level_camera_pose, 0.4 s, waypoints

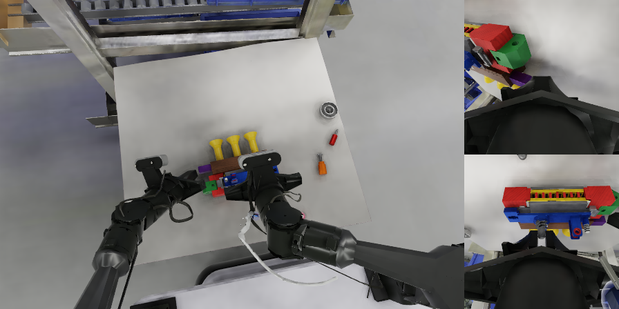R 59 661 148, -13 77 63, -98 0 -21, 12. L -98 718 149, 41 71 57, -87 50 -1, 0. Camera 750, 1 96 27, 100 -1 0
R515665287487577563402500479012 L476680287541571557413550499000

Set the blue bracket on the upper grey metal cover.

R515664288487576564402500479000
